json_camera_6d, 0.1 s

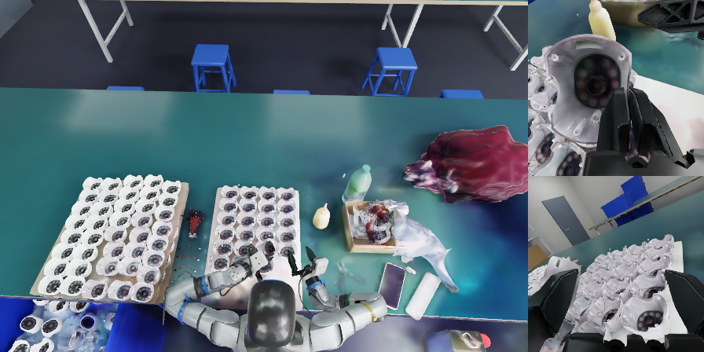R 124 270 1074, -36 -78 51, 82 -2 57, 81. L 22 292 1073, 75 -21 62, 49 81 -32, 4. Camera 1184, -1 -57 -82
{"right": {"position": [0.124, 0.270, 1.074], "rotation": [0.435, -0.622, -0.651, 0.824, -0.016, 0.566], "gripper": 0.081}, "left": {"position": [0.022, 0.292, 1.073], "rotation": [0.434, -0.548, -0.715, 0.493, 0.809, -0.320], "gripper": 0.004}}

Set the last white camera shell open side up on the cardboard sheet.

{"right": {"position": [0.191, 0.256, 1.078], "rotation": [0.457, -0.503, -0.733, 0.886, 0.190, 0.422], "gripper": 0.082}, "left": {"position": [0.050, 0.325, 1.084], "rotation": [0.716, -0.460, -0.526, 0.256, 0.873, -0.414], "gripper": 0.000}}
